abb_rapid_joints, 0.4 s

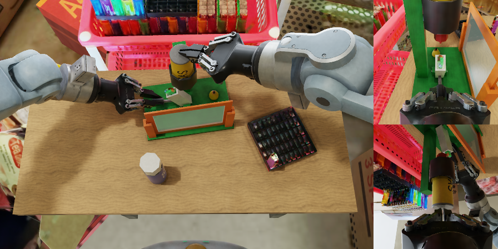R joints -118 -33 87 118 -83 15 6, 495 1 775, 44 75 -50, -86 50 0, 4. L joints -50 -46 113 -92 -76 -8 33, 489 71 562, 10 -74 -66, -99 -12 -1, 16. Camera 136 -29 1364, 34 4 -94, -1 -100 -4
T_ROB_R: MoveAbsJ [-118.2,-33.2,87.1,117.8,-82.6,15.3,6.0], vmax, fine, tool0;
T_ROB_R: g_MoveTo 4.3;
T_ROB_L: MoveAbsJ [-50.5,-45.7,112.7,-91.6,-75.5,-7.8,33.1], vmax, fine, tool0;
T_ROB_L: g_MoveTo 16.1;

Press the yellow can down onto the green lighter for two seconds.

T_ROB_R: MoveAbsJ [-115.2,-29.3,87.3,118.2,-83.1,18.5,9.7], vmax, fine, tool0;
T_ROB_R: g_MoveTo 3.6;
T_ROB_L: MoveAbsJ [-47.6,-44.6,112.6,-90.2,-75.2,-11.2,33.1], vmax, fine, tool0;
T_ROB_L: g_MoveTo 13.0;
